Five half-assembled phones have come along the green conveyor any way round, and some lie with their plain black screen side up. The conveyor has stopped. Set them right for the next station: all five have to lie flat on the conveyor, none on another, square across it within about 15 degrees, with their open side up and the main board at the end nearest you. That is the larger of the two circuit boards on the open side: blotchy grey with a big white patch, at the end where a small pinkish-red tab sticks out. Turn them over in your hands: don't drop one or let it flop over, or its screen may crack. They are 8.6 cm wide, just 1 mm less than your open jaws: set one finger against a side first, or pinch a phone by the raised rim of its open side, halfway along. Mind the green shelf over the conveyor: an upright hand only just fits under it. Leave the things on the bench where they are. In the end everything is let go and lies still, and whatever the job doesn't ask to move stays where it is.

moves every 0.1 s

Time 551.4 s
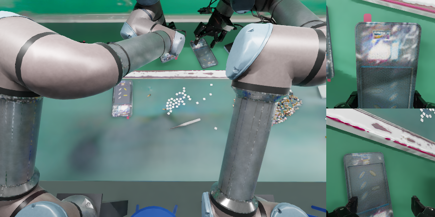C565 R547680414464591477409461486088 L500679420518596522407524472087

R506506501509495492500 L497512503500512510490
R506505501508495492500 L497512502500511509490
R505505501508496493500 L498511502500510509490
R504504501507496493500 L498511502500509508490
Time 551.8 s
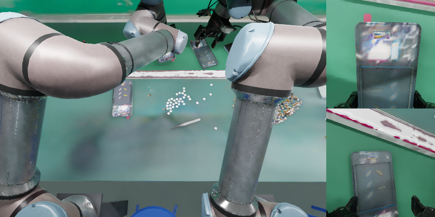C565 R549682415472595483407469479088 L499681421512597521403516482087

R503504501507496494500 L498510501500508507490
R503503500506497494500 L499510501500507507490
R502502500505497495500 L499509500500506505490
R502502500505497496500 L500509500500506505490
